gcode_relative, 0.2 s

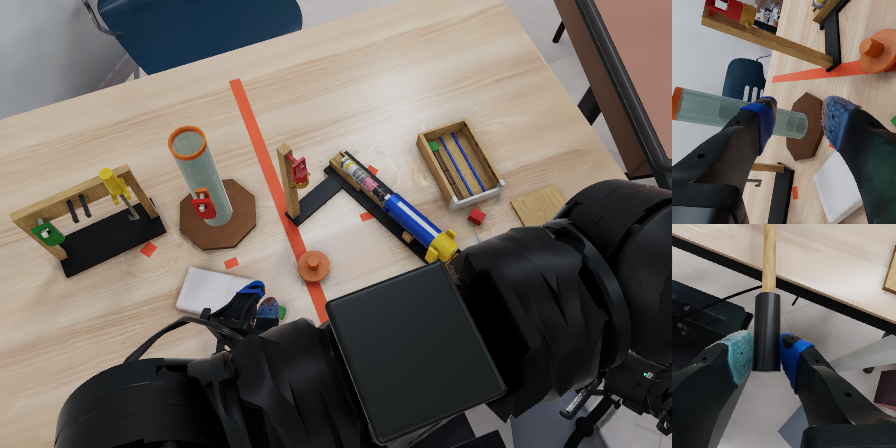R 16 -269 33, 71 29 -64, 38 -93 1, 17. L 192 67 118, 76 -61 -21, -40 -20 -90, 29. Camera -46 67 798, 39 -16 -91, -37 -93 0

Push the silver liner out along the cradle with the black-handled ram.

T1 G91 G1 X-0.2 Y-0.9 Z12.3 A0.2 B0.1 C0.0 S0.0
T2 G91 G1 X6.7 Y-6.5 Z-0.2 A-1.7 B2.0 C-0.2 S29.7
